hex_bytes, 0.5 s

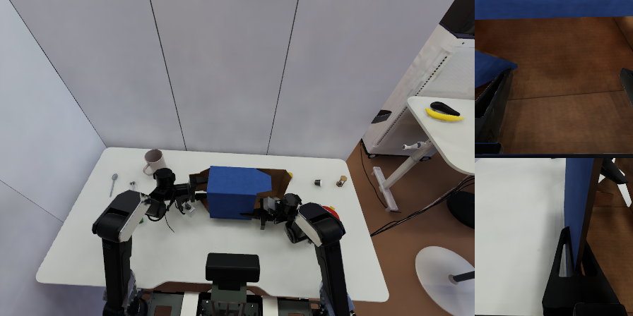R 44 796 358, -100 6 4, 4 0 100, 2. L -83 755 446, 96 13 24, -13 99 -5, 97. Camera 853, 2 78 62, 100 -3 0

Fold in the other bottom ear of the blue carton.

800800800800800800FFF814807852800800800001
